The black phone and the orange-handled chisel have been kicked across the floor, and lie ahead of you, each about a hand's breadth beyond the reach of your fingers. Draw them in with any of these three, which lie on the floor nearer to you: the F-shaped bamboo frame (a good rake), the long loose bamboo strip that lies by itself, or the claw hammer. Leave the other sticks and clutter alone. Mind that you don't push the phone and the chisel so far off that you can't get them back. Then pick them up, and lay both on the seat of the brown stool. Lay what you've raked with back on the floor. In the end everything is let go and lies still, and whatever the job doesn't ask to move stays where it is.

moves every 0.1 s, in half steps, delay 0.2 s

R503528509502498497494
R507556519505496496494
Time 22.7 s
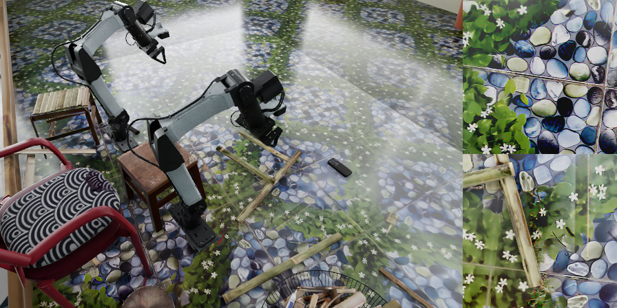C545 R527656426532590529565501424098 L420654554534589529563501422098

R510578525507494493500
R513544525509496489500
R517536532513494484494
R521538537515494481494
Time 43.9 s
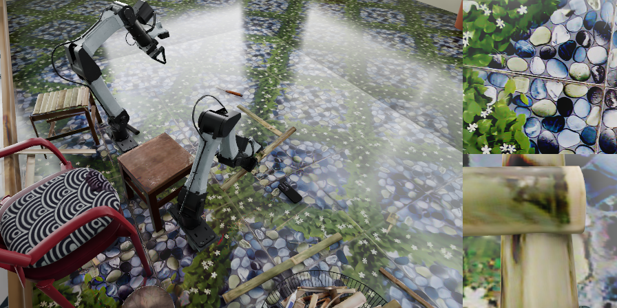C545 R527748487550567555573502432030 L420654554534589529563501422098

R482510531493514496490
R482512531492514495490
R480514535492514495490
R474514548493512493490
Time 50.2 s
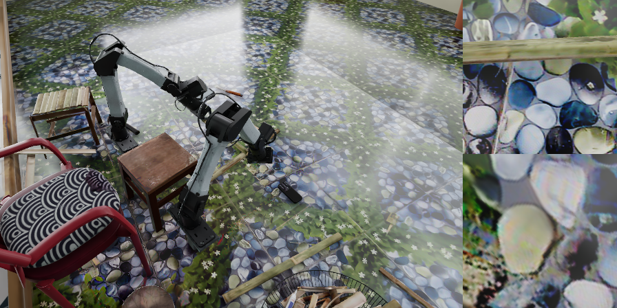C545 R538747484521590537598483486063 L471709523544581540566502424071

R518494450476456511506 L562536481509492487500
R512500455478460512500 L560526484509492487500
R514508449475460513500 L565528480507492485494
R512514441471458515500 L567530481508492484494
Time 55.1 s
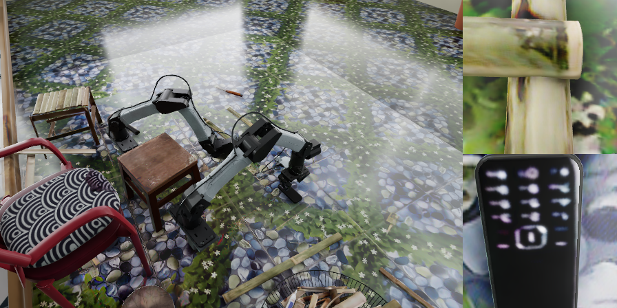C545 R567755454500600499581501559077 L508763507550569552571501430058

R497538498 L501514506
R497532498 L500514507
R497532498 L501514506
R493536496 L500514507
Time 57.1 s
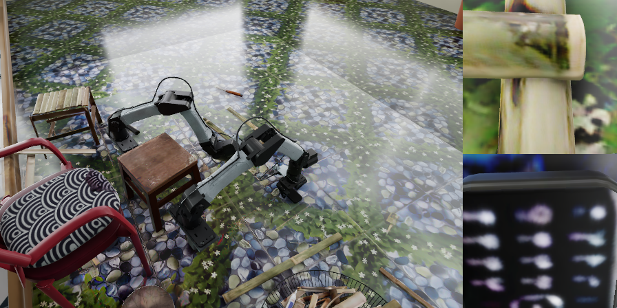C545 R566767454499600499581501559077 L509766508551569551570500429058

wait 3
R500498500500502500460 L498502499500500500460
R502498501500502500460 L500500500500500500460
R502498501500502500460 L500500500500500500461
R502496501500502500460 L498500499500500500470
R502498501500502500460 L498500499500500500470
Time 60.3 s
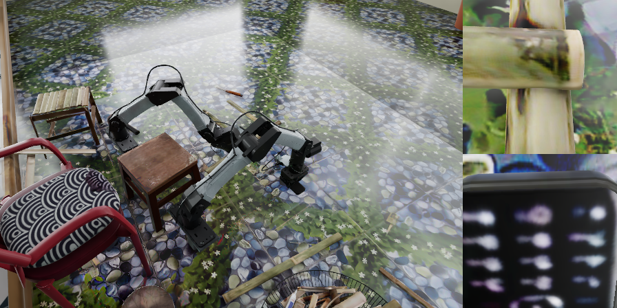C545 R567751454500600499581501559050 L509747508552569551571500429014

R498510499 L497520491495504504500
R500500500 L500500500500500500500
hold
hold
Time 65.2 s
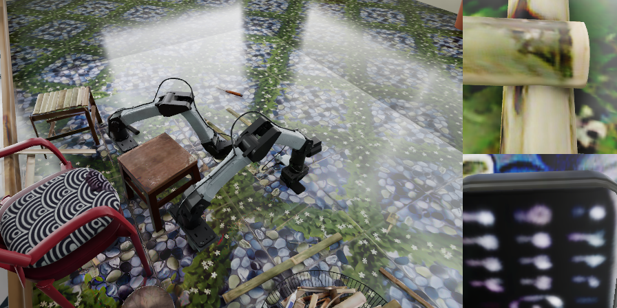C545 R567751454499600499581501559050 L510766509550569553572500431031

L499496502
L499492502
L499482502
L499472502
L499458502
L499442502
L499426502
L502412501
L505404503
L508396505503498495490
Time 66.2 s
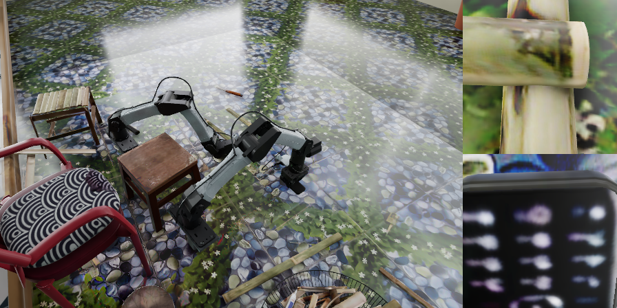C545 R567751454499600499581501559050 L509764508549571551572500431031

L512396510505496492490
L516394513508496488490
L519400515509494487490
L520408517510494485490
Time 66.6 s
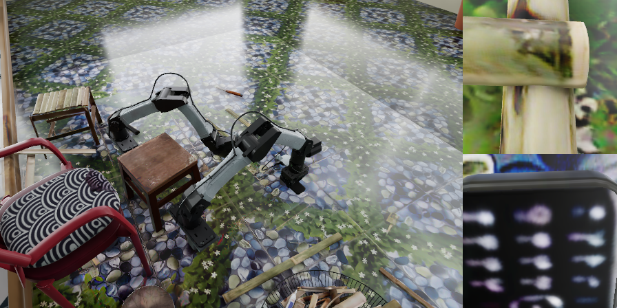C545 R567751454499600499581501559050 L508761506546574548571501430031

L522414517510494485490
L524416518510494485490
L524414518511494483490
L527414517511494483490
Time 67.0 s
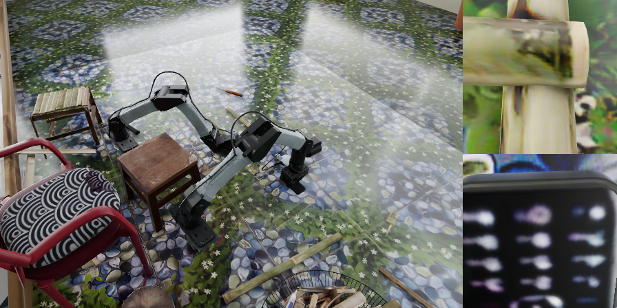C545 R567751454499600499581501559050 L507759506545575548571502430031

L527416517511496483490
L522430517510496485490
L512454515508496491490
L504482512508498495490
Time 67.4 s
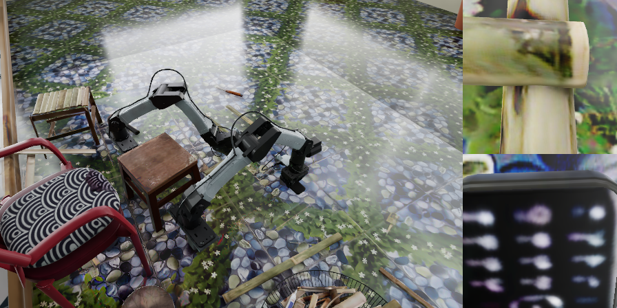C545 R567751454499600499581501559050 L509753506548573549571500430031

L497504508
L498510503
L500508500
L501506498
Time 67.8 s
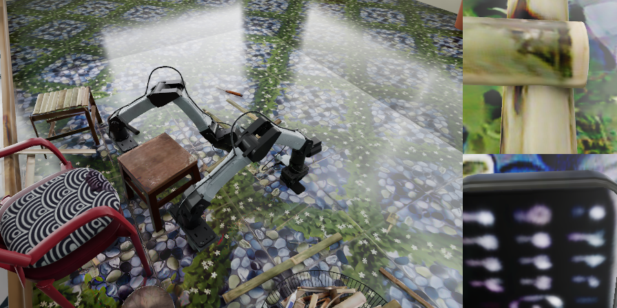C545 R567751454499600499581501559050 L510748508550569552572500431031

L500508500
L500508500
L498508499
L497510498
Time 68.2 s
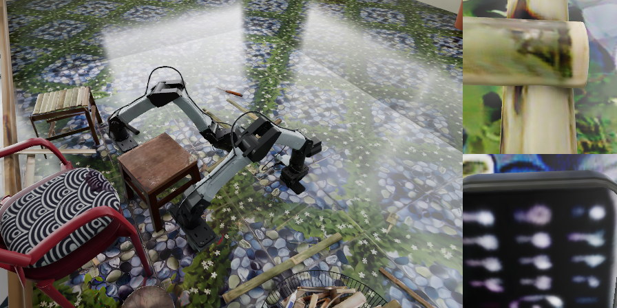C545 R567751454499600499581501559050 L511748508550569552572500431031

L498508499
L497508501
R478482498501508498490 L494508527
R454464494501516498490 L491508554
R438438493501522498490 L489506579499498502490
R470420509507518490490 L496498569
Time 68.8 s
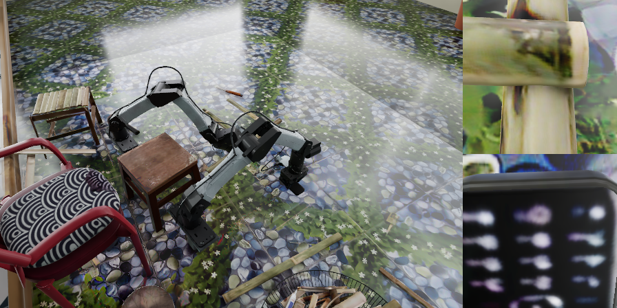C545 R564753452497600497582504558050 L510748509550569552572500430031

R479406525510520485490 L504486567496500495490
R470412521509522487490 L509480560495504492490
R445418507505526492490 L508478565495506492490
R458432506504520493490 L513472549494506491490
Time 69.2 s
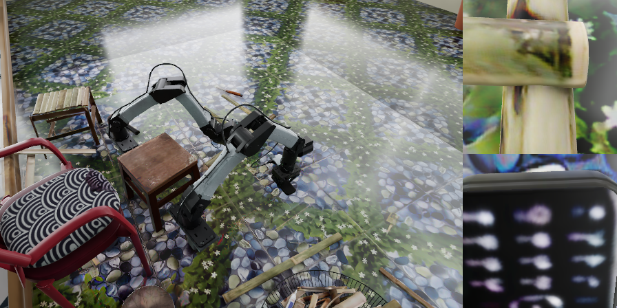C545 R555746450496600497587505550050 L507751522546570555575504433031

R459430509505522492490 L517464559495504490490
R457426508505524492490 L517458561496506488490
R440422501503526495490 L516458570496506488490
R456430505504520493490 L517458554496506488490
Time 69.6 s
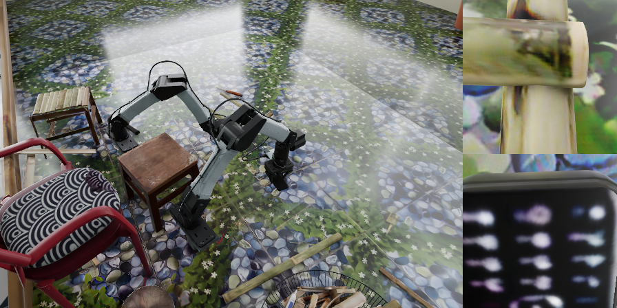C545 R547738449497600497591504541050 L505753532545571555575504434031

R453430503503522495490 L521456559497504486490
R446432496502524497490 L521454559497506486490
R432428491501528498490 L520454568497506486490
R446436496501522498490 L521456556497506486490
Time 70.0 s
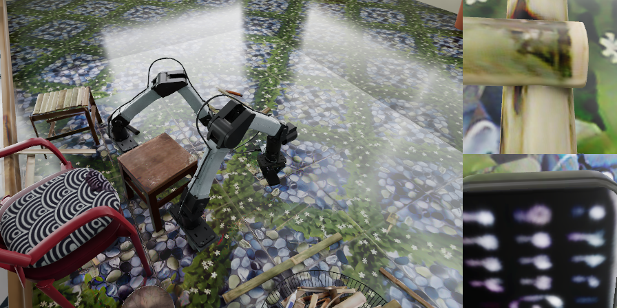C545 R539730450499600499595502532050 L503753543544571555575504434031

R447434497502522497490 L521456564498506484490
R442436494501524498490 L524454566498508484490
R427432488500528500490 L527454572498508484490
R443440492501522498490 L529454559498506484490
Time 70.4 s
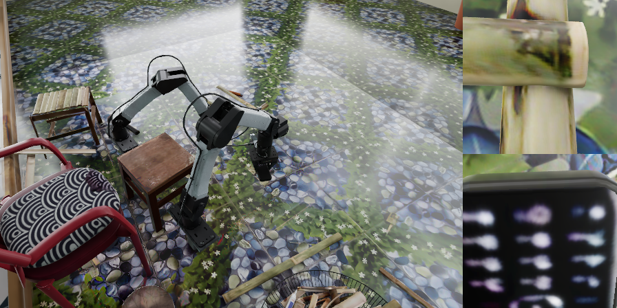C545 R530722449499600499598501522050 L501753554543572555576504435031

R443438492501524498490 L531452566501506484490
R440440490500526500490 L533456567501508484490
R425434487500528500490 L531460577501508484490
R441442488500522500490 L528466563500506486490
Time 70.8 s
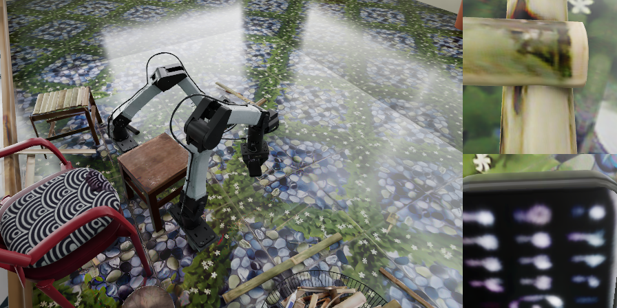C545 R521715448499600499599501512050 L499752564543571555576503435031

R440444485500524500490 L520476568499506487490
R436448485500526500490 L519488567499508490490
R422442485500528500490 L519492574498510492490
R439452487500522500490 L518496557498508492490
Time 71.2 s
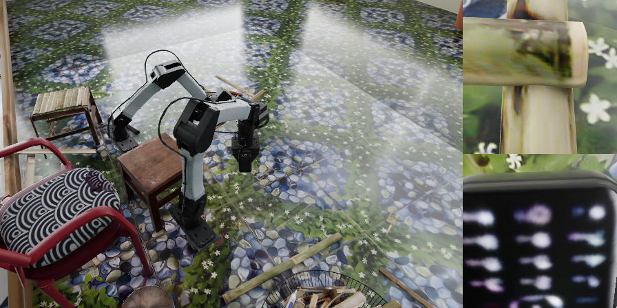C545 R512707448499600499600501501050 L500747576545569557577502436031

R439454484501526498490 L513494561497508493490
R435460482500530500490 L514494564497508493490
R420456484500530500490 L516494575497510493490
R414454482501534498490 L512498577497508493490
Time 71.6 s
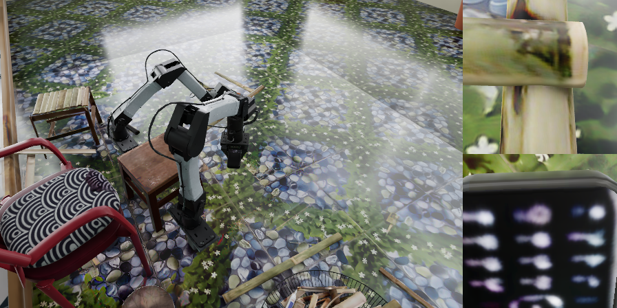C545 R502701447499600500600501491050 L499747587545568557577502437031

R412460478500538500490 L507504571497508493490
R413466477500538500490 L510510559496508495490
R413474477500540500490 L515520536496510495490
R413478480500540500490 L520524520496510495490
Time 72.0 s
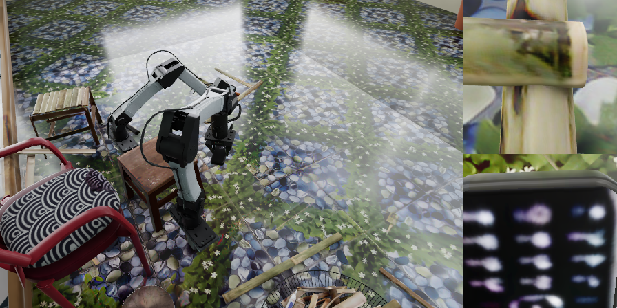C545 R490696446499600500598501482050 L498747598545568558578501437031

R413480480500542500490 L521526511498510496490
R415486481500544500490 L523528508498510496490
R416490479501544498490 L522526510499508494490
R415494481501544498490 L522526510500508493490
